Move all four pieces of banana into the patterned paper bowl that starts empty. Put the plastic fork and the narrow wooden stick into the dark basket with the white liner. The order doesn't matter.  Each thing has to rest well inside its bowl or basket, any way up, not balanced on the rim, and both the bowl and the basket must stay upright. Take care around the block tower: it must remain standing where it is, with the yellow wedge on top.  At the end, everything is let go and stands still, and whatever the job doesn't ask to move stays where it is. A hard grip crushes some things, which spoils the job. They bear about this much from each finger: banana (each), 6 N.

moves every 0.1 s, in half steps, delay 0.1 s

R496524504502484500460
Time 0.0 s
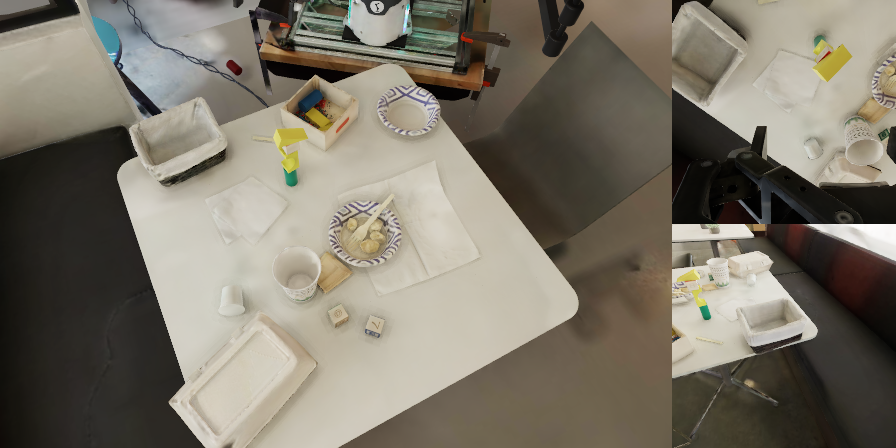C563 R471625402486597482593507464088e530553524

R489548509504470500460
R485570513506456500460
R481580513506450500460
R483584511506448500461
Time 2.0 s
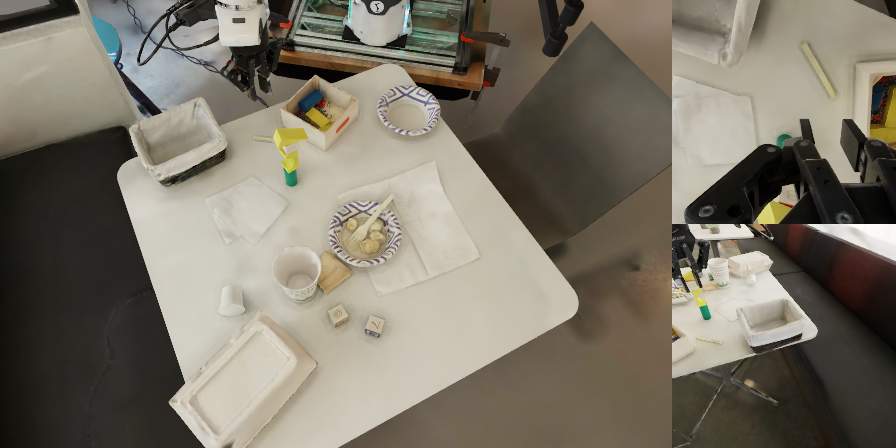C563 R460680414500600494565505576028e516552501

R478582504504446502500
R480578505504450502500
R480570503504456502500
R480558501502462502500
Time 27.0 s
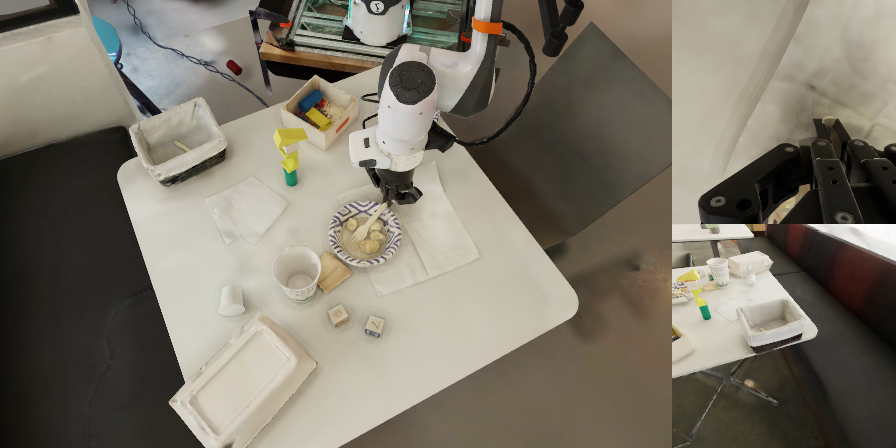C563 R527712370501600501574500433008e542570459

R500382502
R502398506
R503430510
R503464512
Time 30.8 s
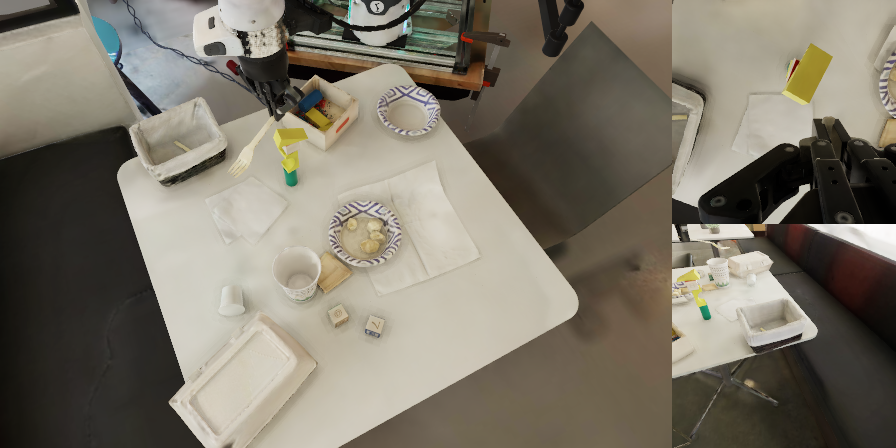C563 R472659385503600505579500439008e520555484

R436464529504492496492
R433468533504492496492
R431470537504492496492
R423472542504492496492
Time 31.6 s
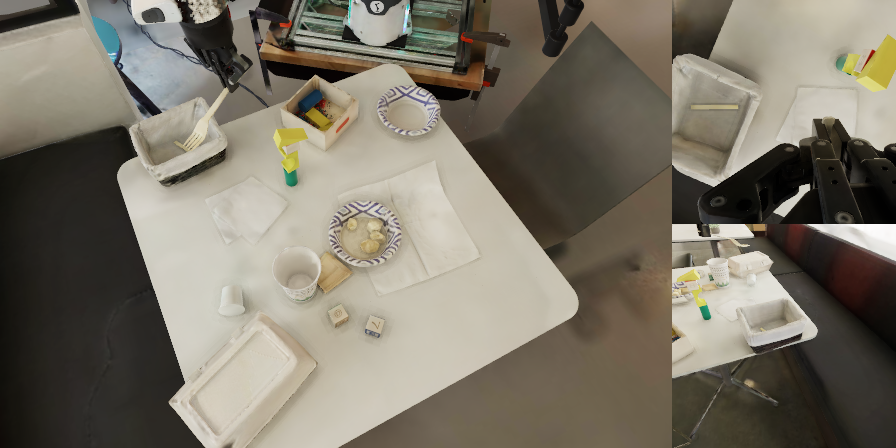C563 R452654396505600507581500441008e516555486

R435492537506492496492
R433494537506492496492
R431496539506492496492
R423498544506492496492
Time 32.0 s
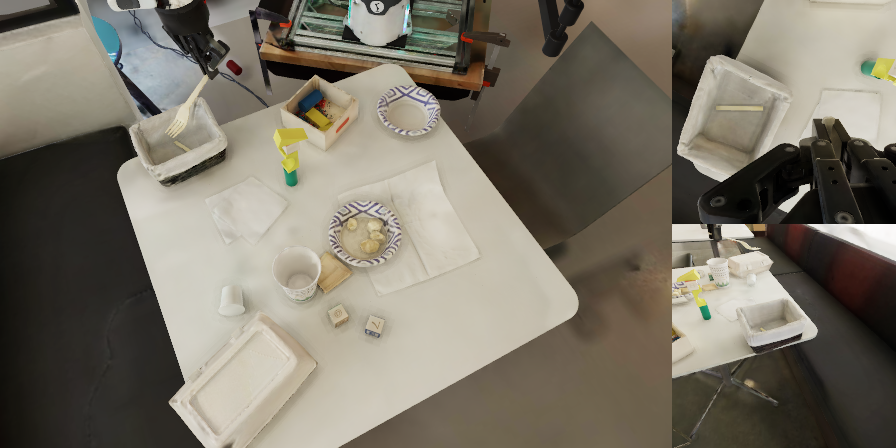C563 R442653403505600508582500443008e514555486

R437498534504492496492
R435506533504492496492
R435514533502492494492
R429522537502492494492
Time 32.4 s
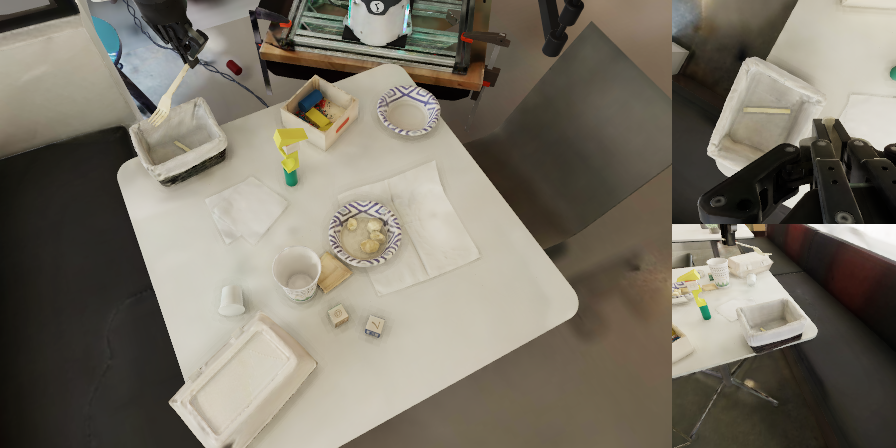C563 R431654411505599511583502445008e513556484

R442520526502494494492
R451538516500494494492
R457556507500494494492
R458574505500494496492
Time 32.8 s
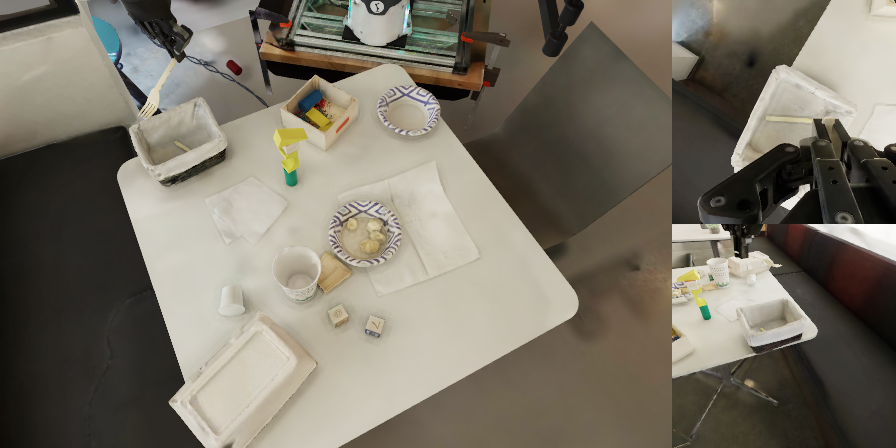C563 R424659418506599513584502446008e511558480

R464564499498494496492
R475574492498494496492
R485584487498494496492
R491596483496494496492
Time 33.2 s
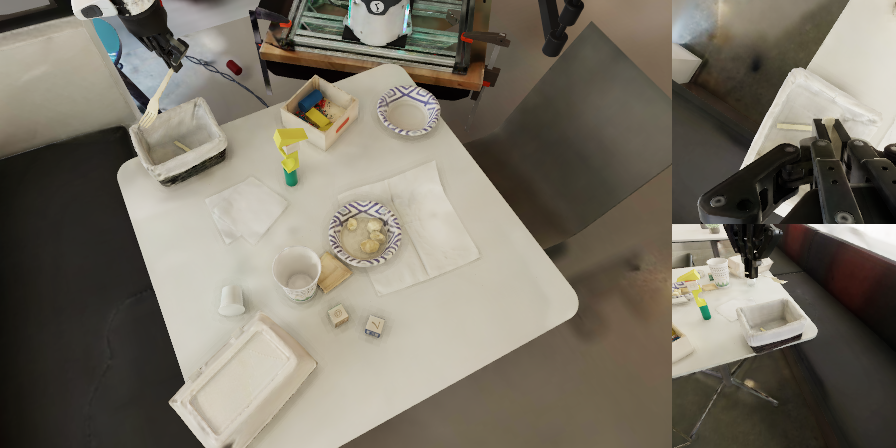C563 R420668420506599515585503447008e509561474

R493580485496494496492
R495584488496494496492
R495586488496494496492
R495596486496494494492
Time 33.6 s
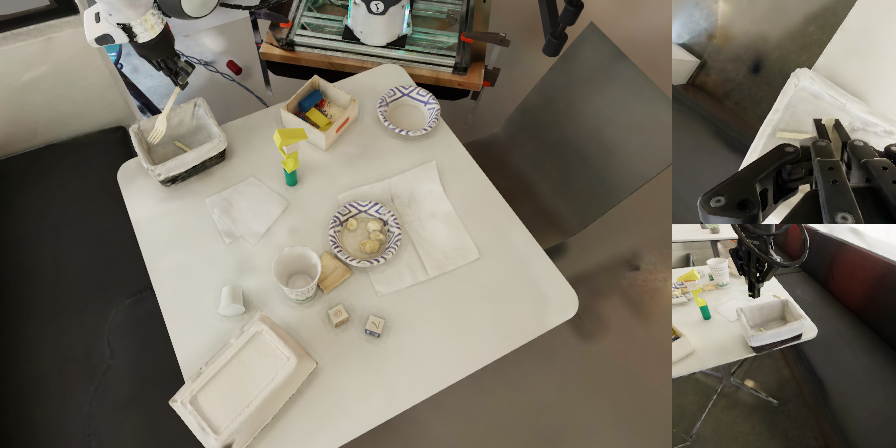C563 R420680420506598517586503449008e508564468

R495580488496496494492
R493578487494496496492
R493570487494498496492
R495564486492498495492
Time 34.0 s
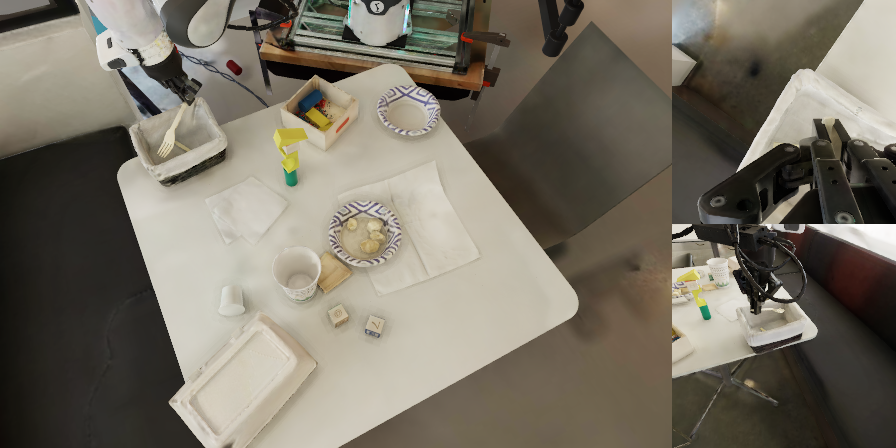C563 R420691420507598518587503451008e506569462

R495558488492498495492
R495550488492498497492
R495538488492498497492
R497534488494500496492
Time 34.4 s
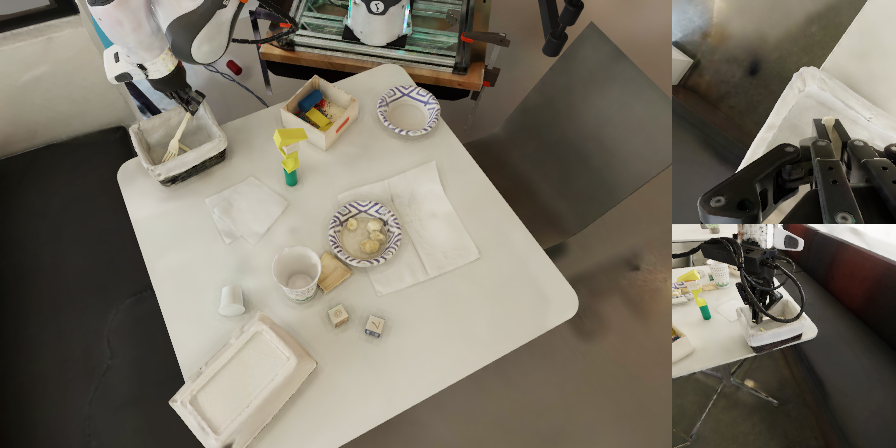C563 R420698420507598518587503451008e504572459

R497530488492500495492
R497530488492500495492
R495530488492498495492
R495530488492498495492
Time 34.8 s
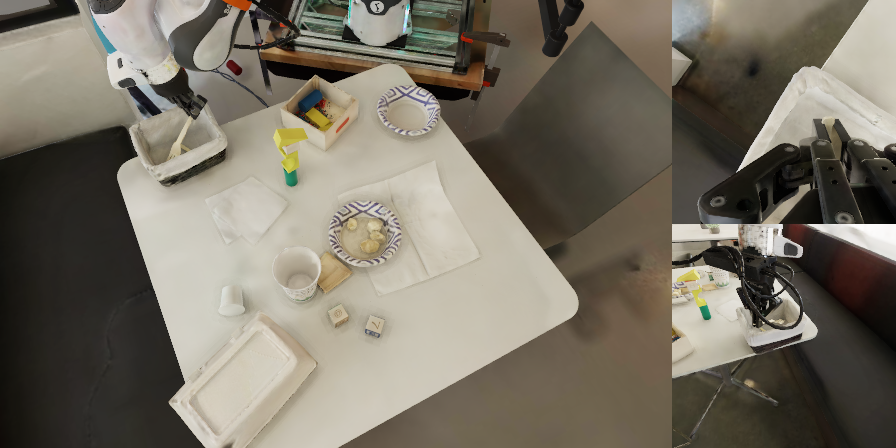C563 R420701420507598518587503451008e504573458

R495530488492498497492
R495524488494500498492
R497518488494500496492
R497514488492500495514
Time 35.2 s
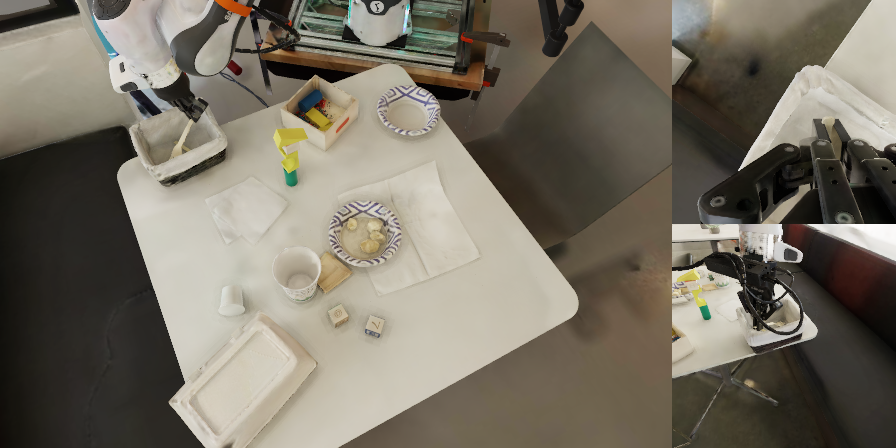C563 R420704420507598518587503451008e503574457

R497510486492500495511
R497510488492500495510
R497510488492500495500
R495508490494498498500
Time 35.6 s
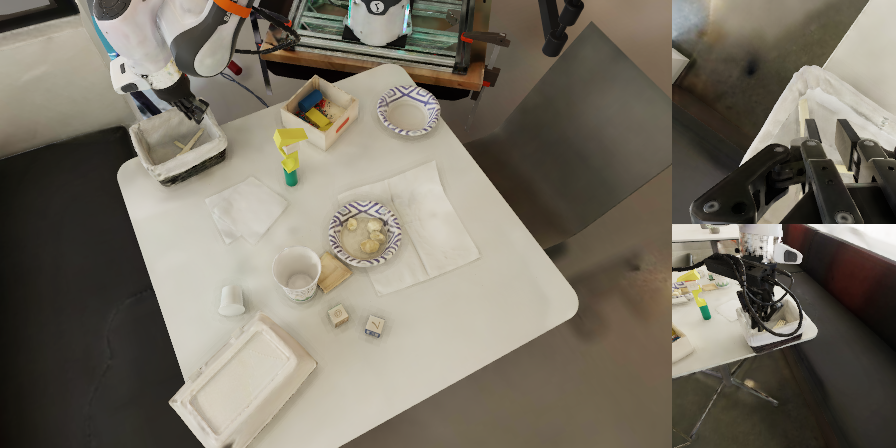C563 R420704419508598517587502451019e503574456

R495506492
R494504494
R496502494
R498500496
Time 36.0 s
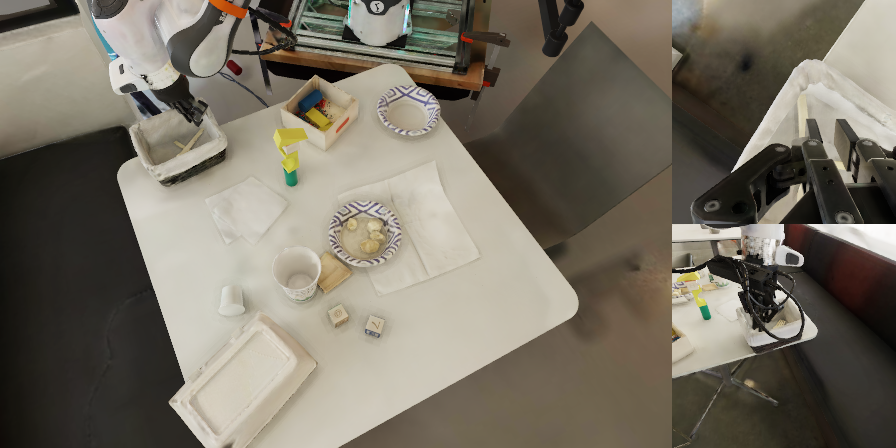C563 R419705418509599515587500451018e502575456

hold
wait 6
R506468496
R509436489
R524424468500500500521
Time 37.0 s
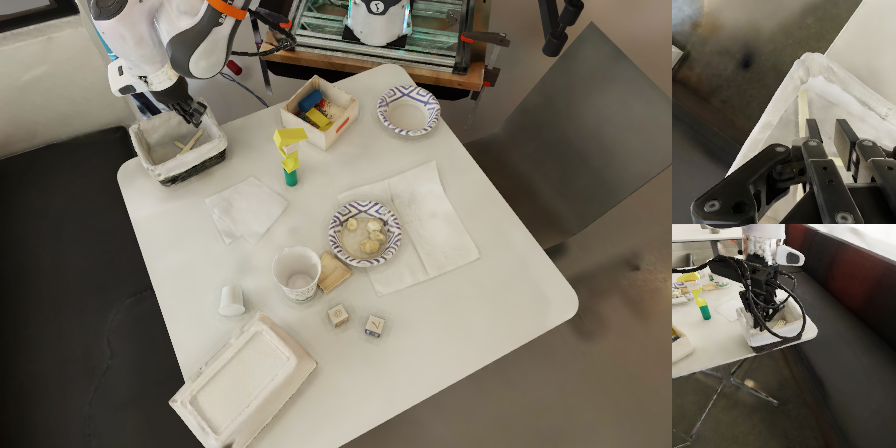C563 R419704417508599514588500452018e502574457

R542420453500498500521
R554426444500498502519
R561446438502496502510
R563462436
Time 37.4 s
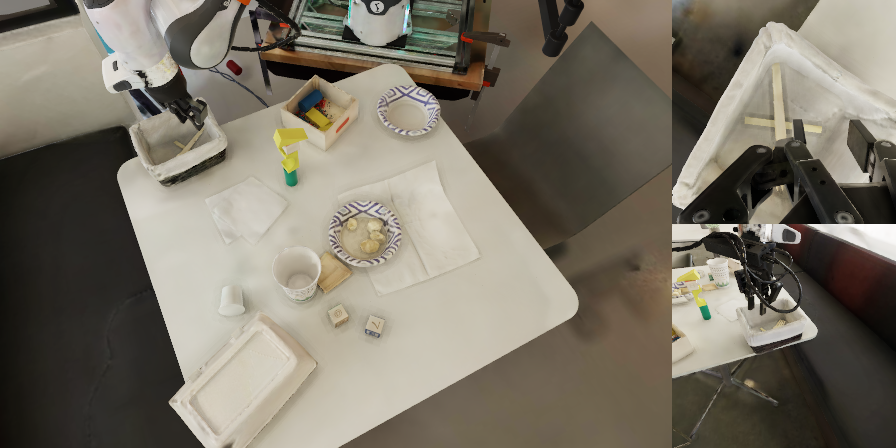C563 R423696408508599511588498453039e505572458

R561474436504496502500
R545484457
R543484457
R544484453504498502500
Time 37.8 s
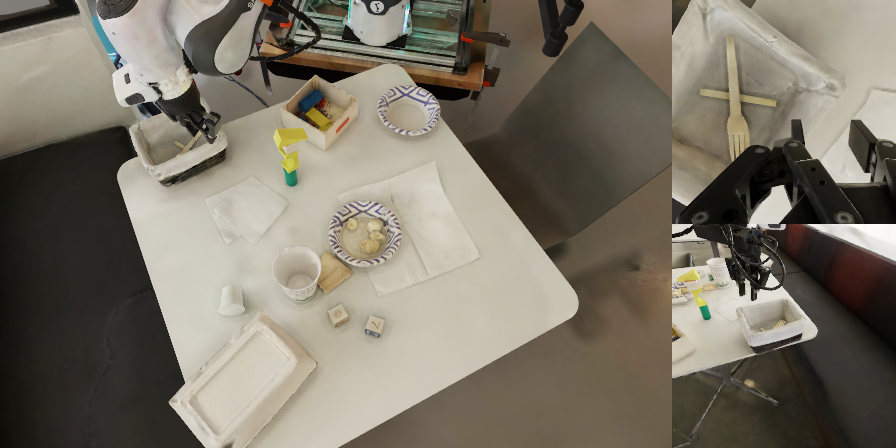C563 R432693396507599509590498456040e509571458

R548482441
R537486457506498502500
R542488453506498504500
R544492451506498504500
